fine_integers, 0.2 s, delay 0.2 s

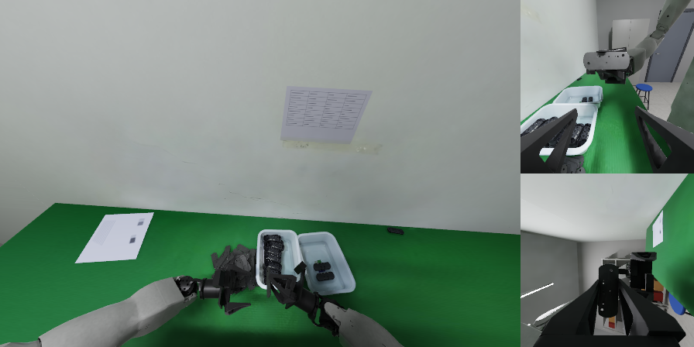R 366 16 313, 39 88 27, 0 29 -96, 30. L 359 91 249, 1 -100 1, -100 -1 -1, 89. Base. Camera 155 60 942, 76 -1 -65, 0 -100 2
36587,1594,31312,-12550,3411,-2533,2953,35865,9093,24925,12065,-12047,12212,8949,0,0,0

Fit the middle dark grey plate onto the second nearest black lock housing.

36585,1597,31306,-12553,3410,-2533,2243,35800,6063,25409,12038,-12133,12235,8996,-5,2,1
